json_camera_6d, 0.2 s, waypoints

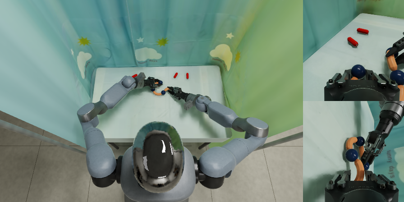R 128 -87 1327, -68 -37 63, -16 -77 -62, 33. L 72 -140 1370, 77 -7 64, 39 84 -38, 34. Camera 1215, -2 -40 -92
{"right": {"position": [0.128, -0.087, 1.327], "rotation": [-0.714, 0.525, -0.464, -0.161, -0.768, -0.620], "gripper": 0.033}, "left": {"position": [0.072, -0.140, 1.370], "rotation": [0.511, -0.538, -0.671, 0.391, 0.840, -0.377], "gripper": 0.034}}

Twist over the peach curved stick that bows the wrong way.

{"right": {"position": [0.127, -0.092, 1.322], "rotation": [-0.723, 0.463, -0.512, -0.185, -0.845, -0.501], "gripper": 0.034}, "left": {"position": [0.072, -0.140, 1.370], "rotation": [0.510, -0.539, -0.670, 0.391, 0.839, -0.377], "gripper": 0.000}}
